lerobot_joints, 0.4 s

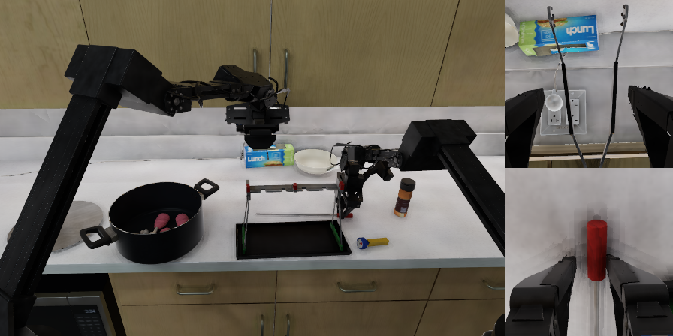R joints 5 70 -47 0 64 97, 591 -253 13, 5 0 -100, -100 8 -5, 23. L joints -31 39 -31 30 47 134, 602 7 284, 67 0 -74, 0 100 0, 65. Camera -189 44 591, 88 -3 -47, -3 -100 0
{"right_j1.pos": 5.0, "right_j2.pos": 69.7, "right_j3.pos": -47.4, "right_j4.pos": -0.4, "right_j5.pos": 64.1, "right_j6.pos": 97.5, "right_grip.pos": 34, "left_j1.pos": -31.2, "left_j2.pos": 38.8, "left_j3.pos": -30.8, "left_j4.pos": 29.8, "left_j5.pos": 46.9, "left_j6.pos": 134.1, "left_grip.pos": 97}

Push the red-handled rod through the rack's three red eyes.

{"right_j1.pos": 5.0, "right_j2.pos": 69.7, "right_j3.pos": -47.0, "right_j4.pos": -0.4, "right_j5.pos": 63.7, "right_j6.pos": 97.5, "right_grip.pos": 0, "left_j1.pos": -31.2, "left_j2.pos": 38.8, "left_j3.pos": -30.8, "left_j4.pos": 29.8, "left_j5.pos": 46.9, "left_j6.pos": 134.1, "left_grip.pos": 98}
